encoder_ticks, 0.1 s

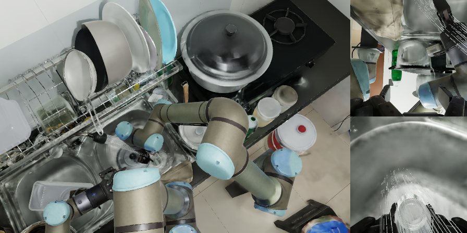R joints 122 -50 97 -117 -90 4, 386 147 -82, -31 -18 -93, -47 88 -2, 46. L joints -29 -104 -117 -127 64 175, 309 285 177, -4 -98 -18, 100 -4 0, 76. Camera 75 230 1264, 29 -20 -93, -57 -82 0
3432,1482,3151,718,1023,2096,46,1717,860,712,601,2772,4044,76

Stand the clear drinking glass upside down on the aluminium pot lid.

3432,1485,3151,716,1023,2096,6,1717,860,712,601,2772,4044,76
